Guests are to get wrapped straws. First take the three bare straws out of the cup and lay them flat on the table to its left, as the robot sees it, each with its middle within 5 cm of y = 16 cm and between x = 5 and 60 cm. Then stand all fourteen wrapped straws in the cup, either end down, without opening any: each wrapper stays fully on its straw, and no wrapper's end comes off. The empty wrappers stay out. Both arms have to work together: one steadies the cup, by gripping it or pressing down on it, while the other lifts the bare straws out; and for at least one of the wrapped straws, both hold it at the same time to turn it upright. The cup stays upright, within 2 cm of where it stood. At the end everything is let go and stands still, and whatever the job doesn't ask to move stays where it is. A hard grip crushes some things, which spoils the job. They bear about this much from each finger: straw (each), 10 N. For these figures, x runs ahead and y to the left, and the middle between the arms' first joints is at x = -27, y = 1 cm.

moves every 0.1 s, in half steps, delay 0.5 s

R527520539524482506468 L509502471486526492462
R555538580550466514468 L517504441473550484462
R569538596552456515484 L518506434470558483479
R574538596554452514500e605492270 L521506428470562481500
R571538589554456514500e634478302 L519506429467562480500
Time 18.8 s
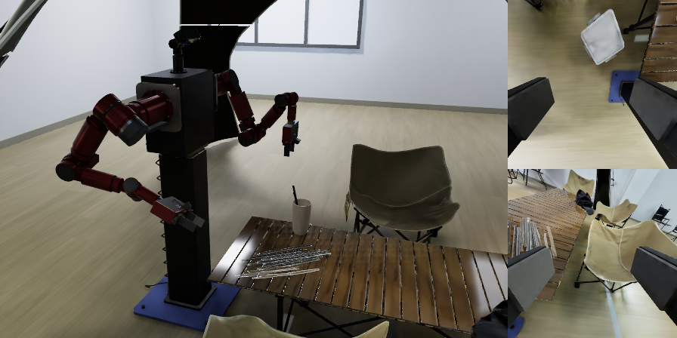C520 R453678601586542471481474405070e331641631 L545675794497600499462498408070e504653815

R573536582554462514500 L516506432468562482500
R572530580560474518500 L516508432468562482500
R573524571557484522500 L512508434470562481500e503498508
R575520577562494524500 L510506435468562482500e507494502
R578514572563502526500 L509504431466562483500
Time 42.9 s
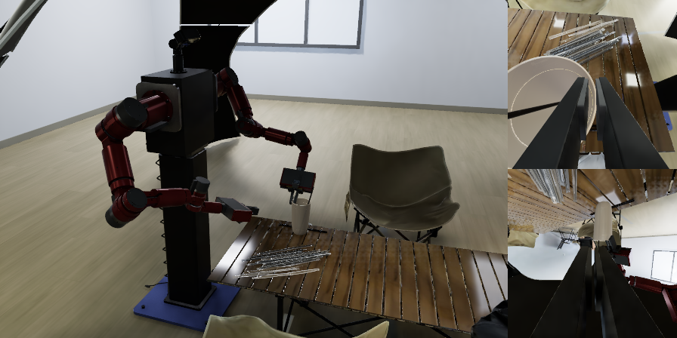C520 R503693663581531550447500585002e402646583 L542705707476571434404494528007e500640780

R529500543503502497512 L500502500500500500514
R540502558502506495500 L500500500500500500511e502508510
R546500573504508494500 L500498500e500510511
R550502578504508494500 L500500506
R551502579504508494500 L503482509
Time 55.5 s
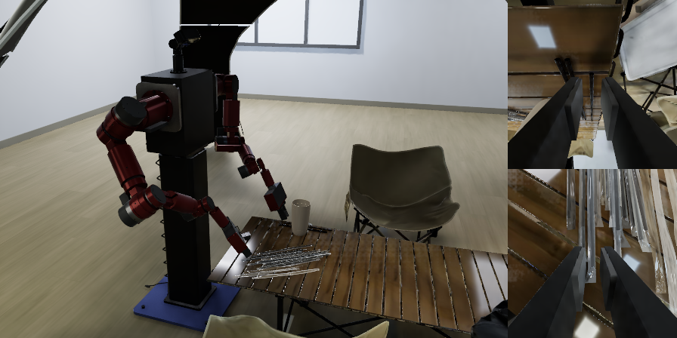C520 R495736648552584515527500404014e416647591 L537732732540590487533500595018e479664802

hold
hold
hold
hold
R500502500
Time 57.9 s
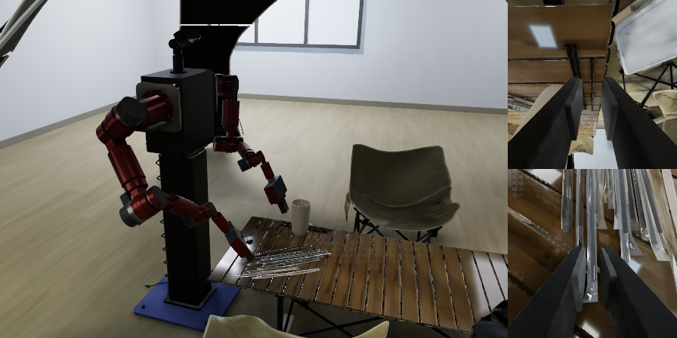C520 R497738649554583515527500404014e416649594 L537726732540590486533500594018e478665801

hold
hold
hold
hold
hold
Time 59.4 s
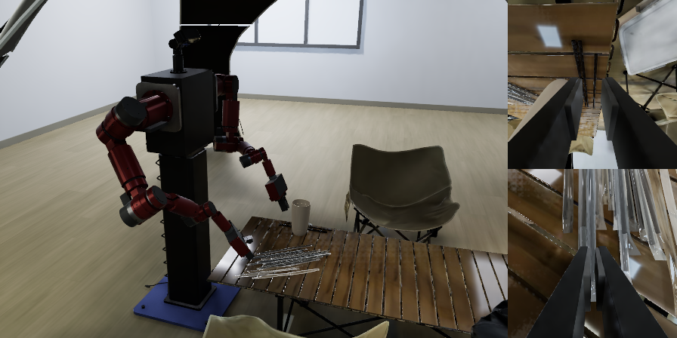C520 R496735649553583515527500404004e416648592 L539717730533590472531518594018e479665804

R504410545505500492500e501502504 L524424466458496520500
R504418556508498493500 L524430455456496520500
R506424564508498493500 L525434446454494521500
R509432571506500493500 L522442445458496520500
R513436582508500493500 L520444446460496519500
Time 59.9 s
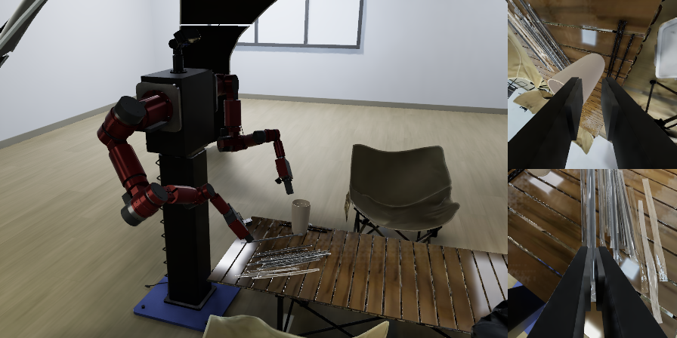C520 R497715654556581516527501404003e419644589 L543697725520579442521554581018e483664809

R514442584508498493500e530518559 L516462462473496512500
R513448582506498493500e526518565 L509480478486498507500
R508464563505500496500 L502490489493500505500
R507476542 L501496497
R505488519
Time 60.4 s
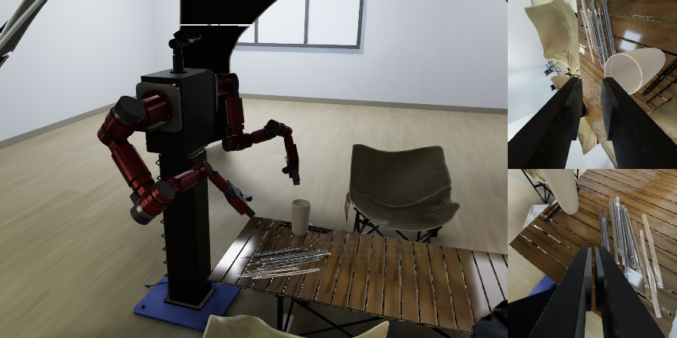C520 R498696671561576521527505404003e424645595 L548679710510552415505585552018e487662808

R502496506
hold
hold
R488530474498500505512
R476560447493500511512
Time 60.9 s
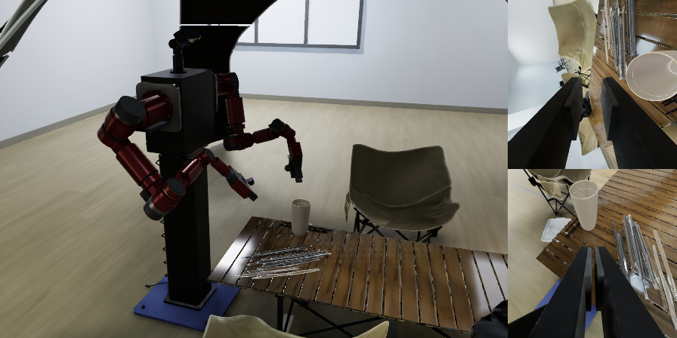C520 R501687685564574524528507404003e429647605 L549677708509546412502589546018e488661806

R469576433491500516500
R467580429491500516500
R468580424489500517500e457510469
R466580425489500517500e459510475
R468578431491502516500
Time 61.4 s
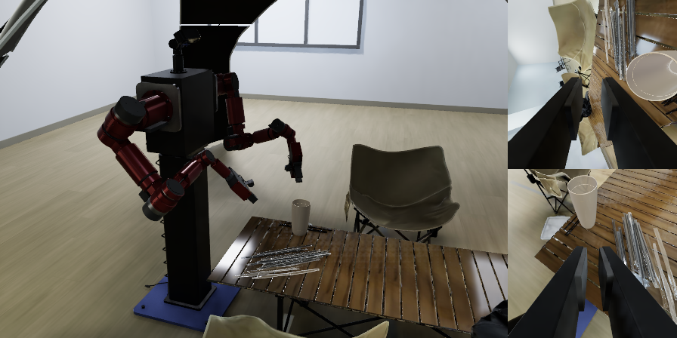C520 R498695678559577522528506404015e425648602 L549677708509546412502589546018e488661806

R467580427491502516500
R474576441492500514500
R479574454493500511500
R489548476498500505500
R495522493
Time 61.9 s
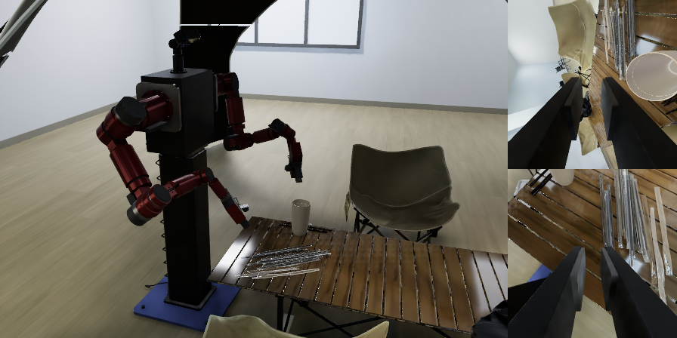C520 R489716659547587515528501404015e417649594 L549677708509546412502589546018e488661806

R499508498
hold
hold
hold
R503504501500500496500
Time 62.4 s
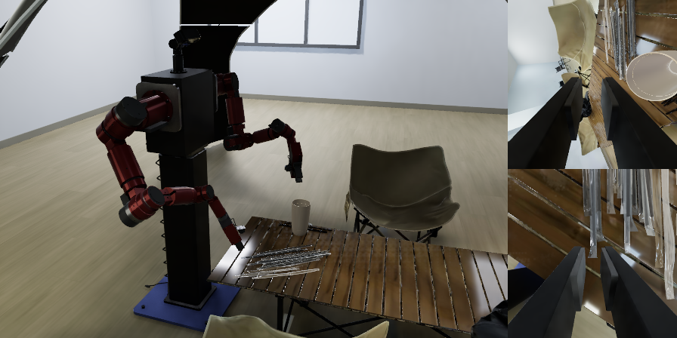C520 R486729651541590512528500404015e414649592 L549677708509546412502589546018e488661806

R505506502502500489500
R510514503506500476500
R513522501510500469500
R509532501510502469500
R511532502510502464500
R508532505507500478500
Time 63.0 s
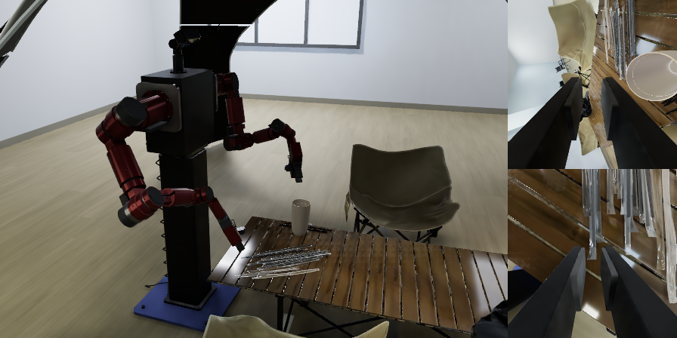C520 R487729652546588513528499404015e410651593 L549677708509546412502589546018e488661806

R501536504502500493500
R507514502
R501504502
hold
hold
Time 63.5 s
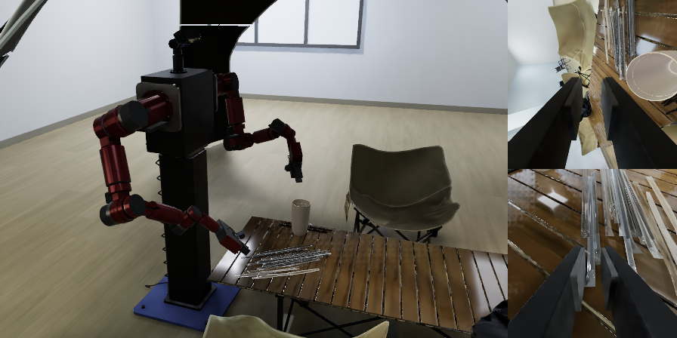C520 R492736653570569520528499404015e395658599 L549677708509546412502589546018e488661806

R500500500
R500502500
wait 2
R500502500
R500504500
hold
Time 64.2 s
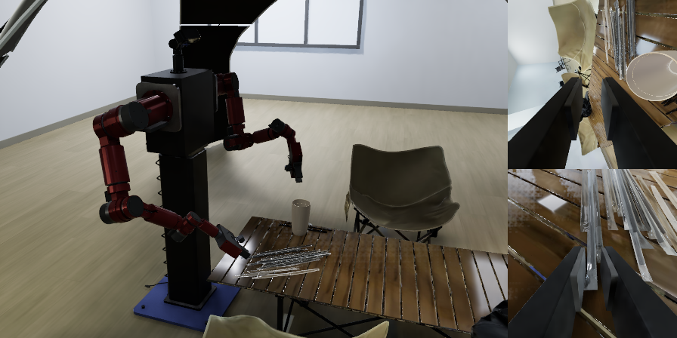C520 R493738653570568520528499404015e393660602 L549677708509546412502589546018e488661806

hold
R500502500
R500504500
hold
R500502500
R500504500
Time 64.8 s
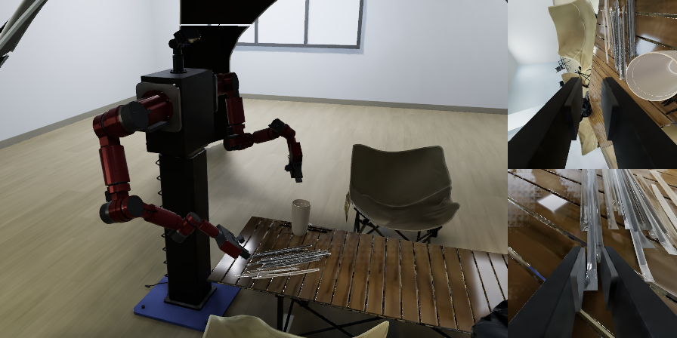C520 R493738653570568520528499404015e393660602 L549677708509546412502589546018e488661806

hold
hold
R500500500
hold
hold
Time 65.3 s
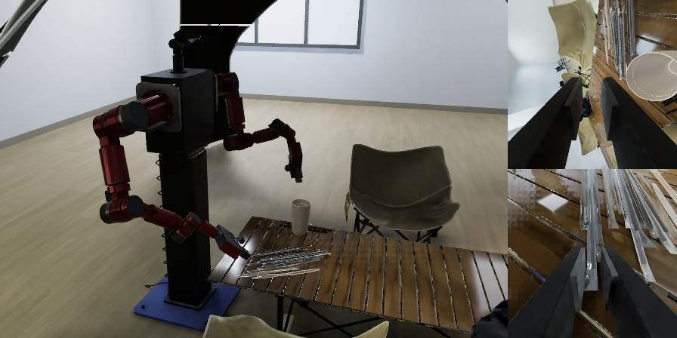C520 R493739653571568520528499404015e393661603 L549677708509546412502589546018e488661806

hold
R500498500
R502496499
R506498500
R510500503
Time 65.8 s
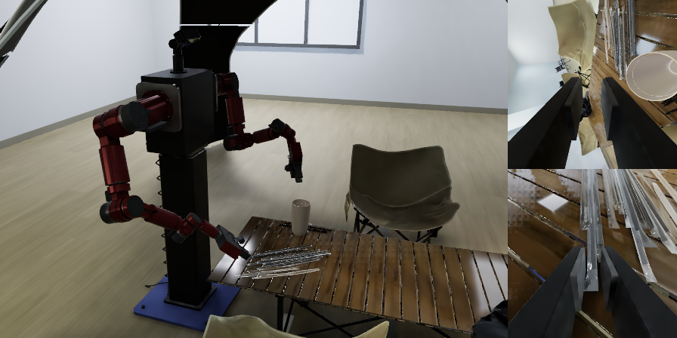C520 R493739653570568520528499404015e394661603 L549677708509546412502589546018e488661806

R510500503
R508500504
R505500502
hold
R500498500500500500491
R500498500500500500491
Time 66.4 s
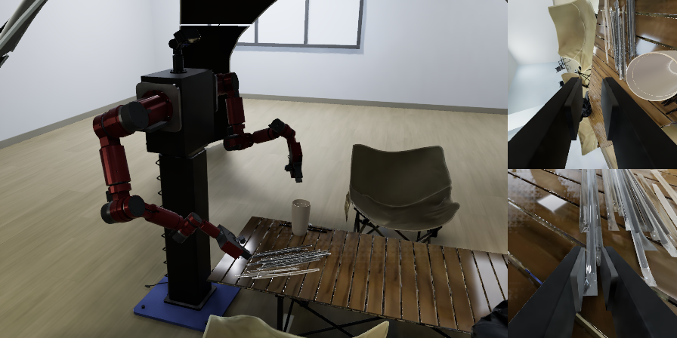C520 R494739653570568520528499404015e394661603 L549677708509546412502589546018e488661806

hold
hold
hold
hold
hold
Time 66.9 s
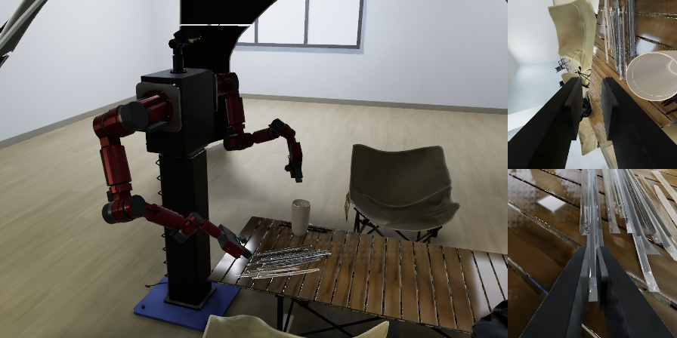C520 R495739654570568520528499404004e395660603 L549677708509546412502589546018e489661806

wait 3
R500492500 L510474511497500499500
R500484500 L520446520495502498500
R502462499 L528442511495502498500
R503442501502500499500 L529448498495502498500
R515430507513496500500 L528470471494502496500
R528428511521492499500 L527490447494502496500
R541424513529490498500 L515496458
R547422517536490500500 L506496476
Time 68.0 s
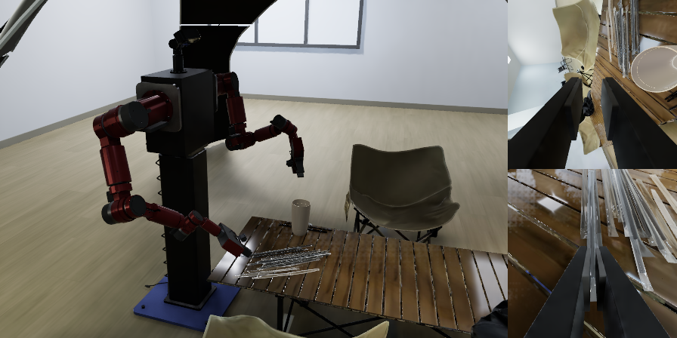C520 R495734654570568520528499404004e396659600 L553668710508543410503590544018e492659806

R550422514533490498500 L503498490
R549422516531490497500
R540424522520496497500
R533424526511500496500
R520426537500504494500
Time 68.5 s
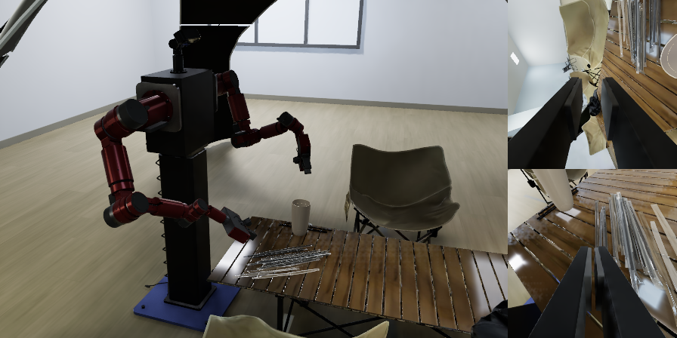C520 R502715658568561540535522409003e403651590 L558665702508540409505591540018e498654802

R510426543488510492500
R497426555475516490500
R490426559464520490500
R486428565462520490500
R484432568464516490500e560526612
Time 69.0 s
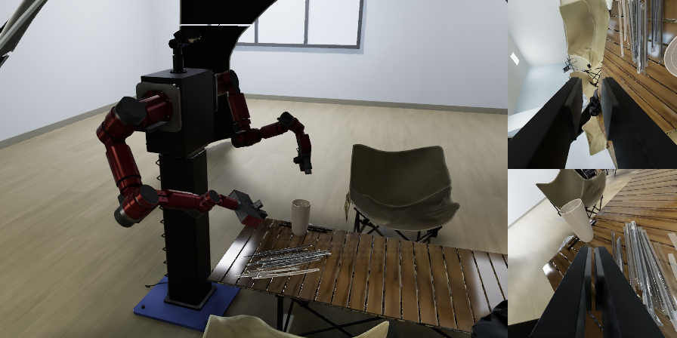C520 R511693666570553549537532413002e414645588 L558664701508540409506591540018e498654801

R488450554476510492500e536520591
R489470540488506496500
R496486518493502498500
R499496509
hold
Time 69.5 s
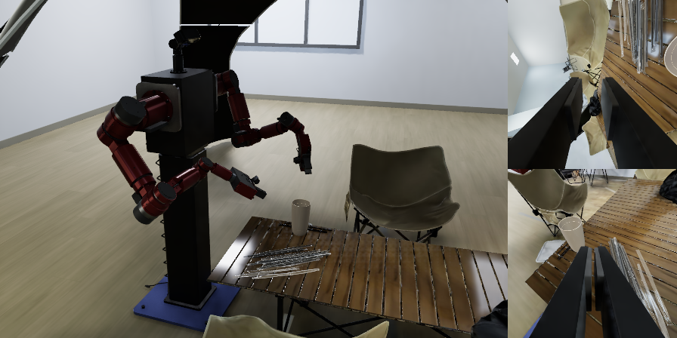C520 R509677676581557516521498402002e424648600 L558664701508540409506591540018e498654801

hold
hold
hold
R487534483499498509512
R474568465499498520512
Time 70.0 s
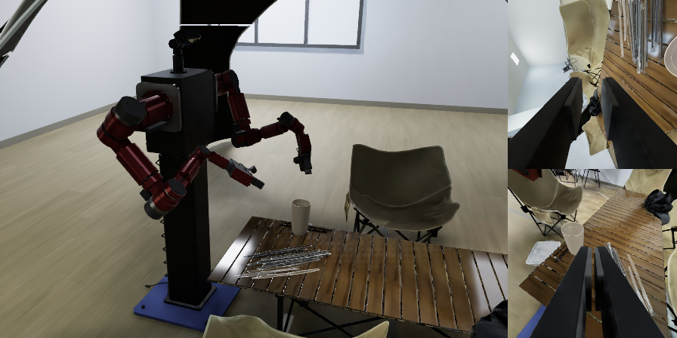C520 R508673681582556511518493402002e428650610 L558664701508540409506591540018e498654801

R467586450496498525500
R466588449496498525500
R466590449497498527500e457512471
R464590449497498527500e457512475
R462592450499498526500
R464592447496498525500
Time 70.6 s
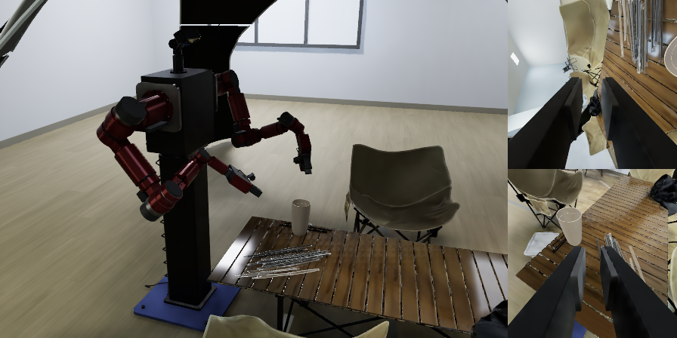C520 R504685676574566512521494402014e425650606 L558664701508540409506591540018e498654801

R465588447494498525500
R466588449497496527500
R476580458497498520500
R481576466497500514500e485512506
R490548484498500507500e484514510
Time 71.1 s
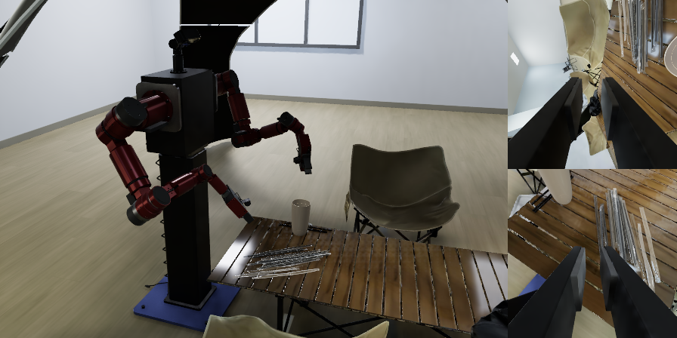C520 R494709663556582512525497403014e417652598 L558664701508540409506591540018e498654801

R495522498
R498508501
hold
hold
hold
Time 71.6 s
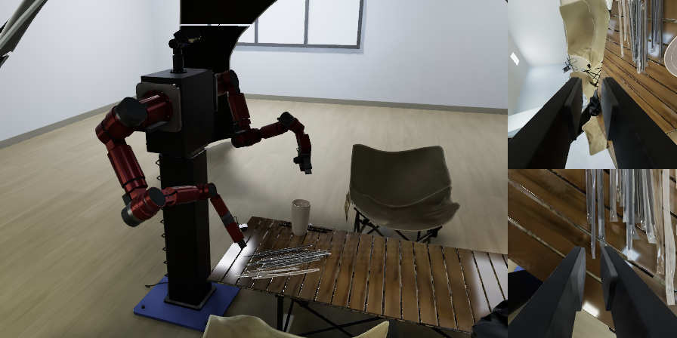C520 R488729654541591511527499404014e414651596 L558664701508540409506591540018e498654801

R505502502
R510506505
R522514509501500497500
R530522512
R533526514500500496500
R537526514
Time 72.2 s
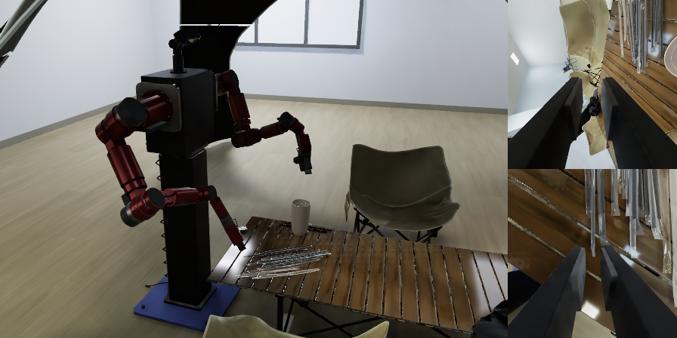C520 R488731654541591511527500404014e414652598 L558664701508540409506591540018e498654801

R525526510
R520520508
R510512503
hold
hold
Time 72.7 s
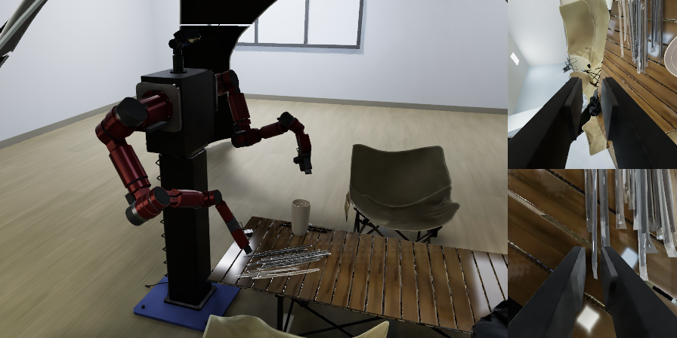C520 R495736656543589512527500404014e417653602 L558664701508540409506591540018e498654801

hold
hold
hold
R500502500
hold
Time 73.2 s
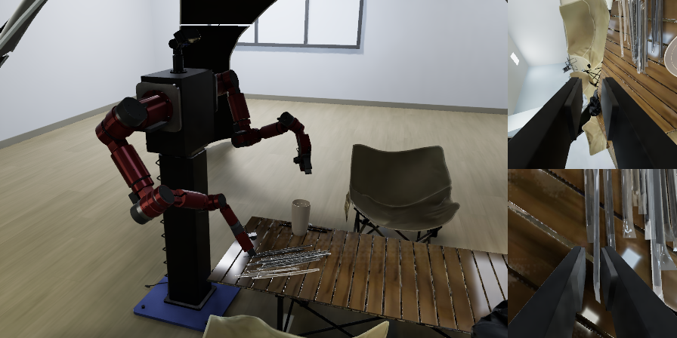C520 R498739657544589512527500404014e420653605 L558664701508540409506591540018e498654801

hold
R501502502
R500504500
hold
R500502500
R500502500
R500504500
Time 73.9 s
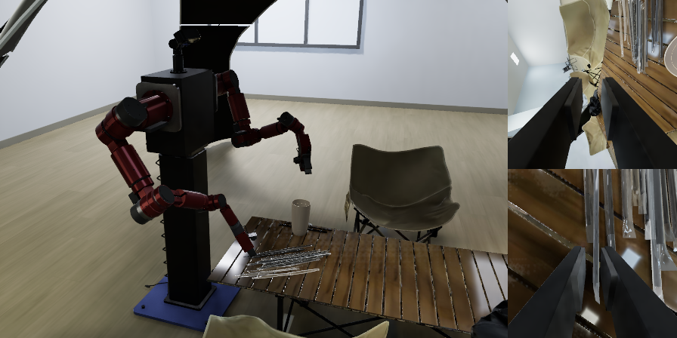C520 R498739657544589512527500404014e420653605 L558664701508540409506591540018e498654801

R500500500
R500500500
hold
hold
hold
hold
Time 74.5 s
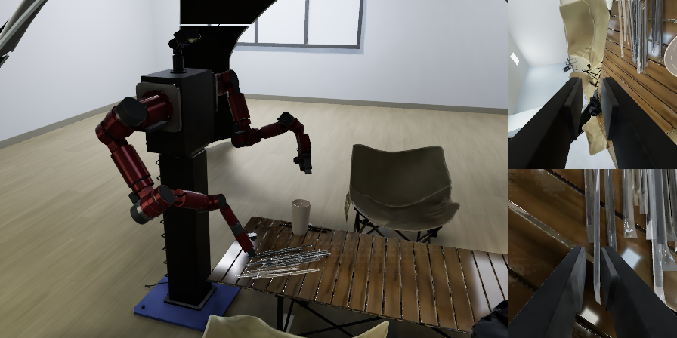C520 R498740657544589512527499404014e420653606 L558664701508540409506591540018e498654801

hold
hold
R501502497
hold
R500500496500500500491
R500500496500500500491
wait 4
R500484500500500500507
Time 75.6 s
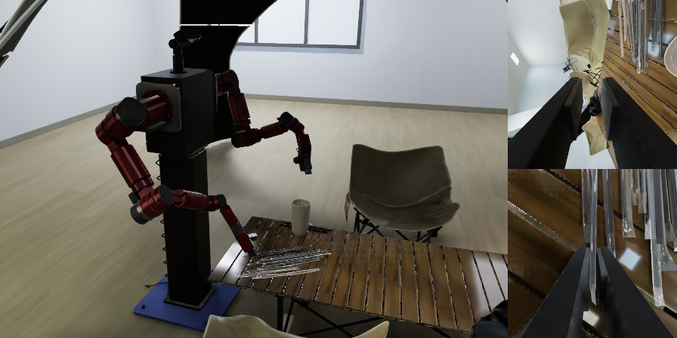C520 R498740657543589512527500404005e420653605 L558664701508540409506591540018e498654801

R500470500
R502464499
R502464499
R502480499
R502496499
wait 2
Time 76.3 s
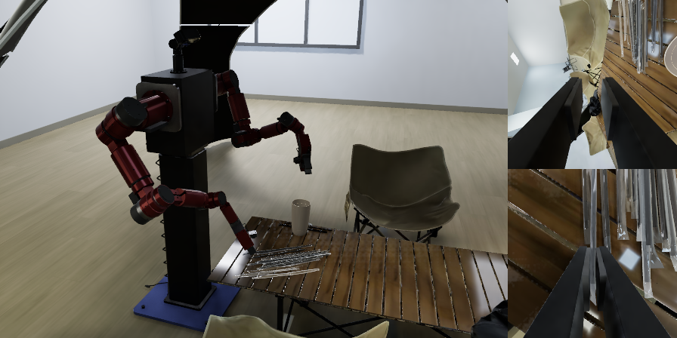C520 R498735657543589512527500404005e420652604 L558664701508540409506591540018e498654801

R500490500 L488480509501504502500
R500478500 L478458516500506506500
R501452502 L479480484500504506500
R501432502 L479510450500504506500
R504416505500500496500 L482514456
R505406507500502494500 L490510472
